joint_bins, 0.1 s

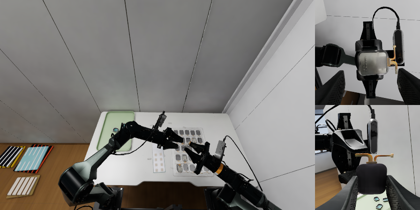R joints 43 37 -22 -33 -22 42, 160 -96 413, 55 82 19, 84 -52 -16, 34. L joints -34 81 -69 -79 64 0, 173 -49 423, -16 -96 -23, 3 -23 97, 59. Camera -78 52 977, 65 0 -76, 1 -100 1

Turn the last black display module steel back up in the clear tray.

128 128 128 128 127 128 58 126 129 128 127 125 128 153
